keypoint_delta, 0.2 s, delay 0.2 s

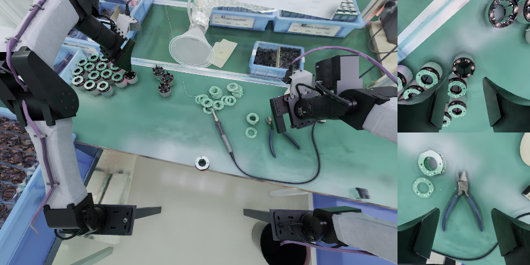R 270 481 244, -15 87 46, 95 0 32, 84. L -286 462 483, 32 90 28, 66 0 -75, 54. Camera 556, -2 92 39, 100 2 0

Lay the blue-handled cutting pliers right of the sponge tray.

R489520520528499509472499490 L499514500495501502501502495
